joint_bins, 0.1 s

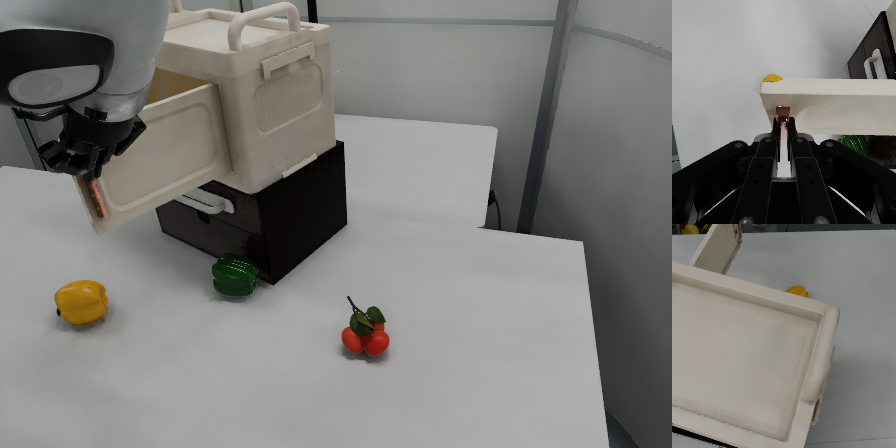R joints 5 -8 -22 -103 37 95 -97, 542 -2 358, 16 62 -77, 97 -24 1, 9. Camera 144 -568 662, 74 38 -56, 42 -90 -5

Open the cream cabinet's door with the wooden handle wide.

127 130 127 130 128 125 126 0
